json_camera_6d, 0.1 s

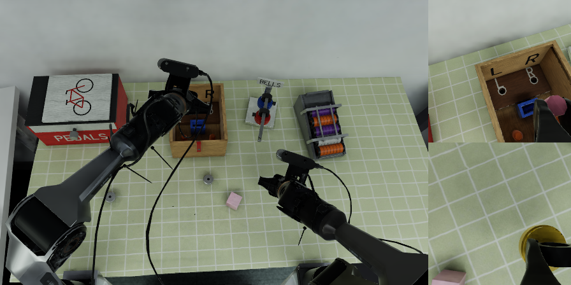R 186 114 847, 11 1 99, 94 32 -11, 31. L -66 -112 796, 15 -27 95, 96 26 -7, 15. Camera 909, 4 -42 -91
{"right": {"position": [0.186, 0.114, 0.847], "rotation": [0.318, -0.948, -0.024, 0.941, 0.319, -0.111], "gripper": 0.031}, "left": {"position": [-0.066, -0.112, 0.796], "rotation": [0.232, -0.925, -0.301, 0.962, 0.264, -0.072], "gripper": 0.015}}

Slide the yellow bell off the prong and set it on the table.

{"right": {"position": [0.208, 0.142, 0.845], "rotation": [0.356, -0.934, -0.037, 0.926, 0.357, -0.126], "gripper": 0.019}, "left": {"position": [-0.066, -0.112, 0.795], "rotation": [0.231, -0.925, -0.301, 0.962, 0.264, -0.072], "gripper": 0.000}}
